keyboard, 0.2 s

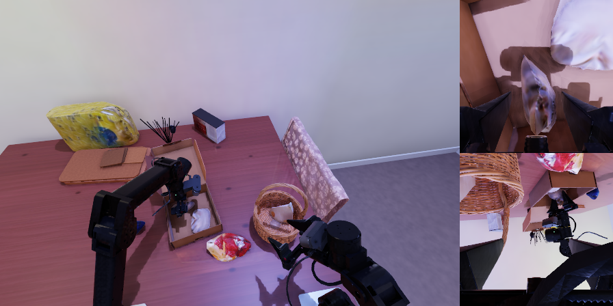R 131 597 262, -65 44 61, -73 -17 -66, 88. L -213 770 447, 0 100 -1, 14 -1 -99, 62. Camera 801, -2 72 69, 100 3 0

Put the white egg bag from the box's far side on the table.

-
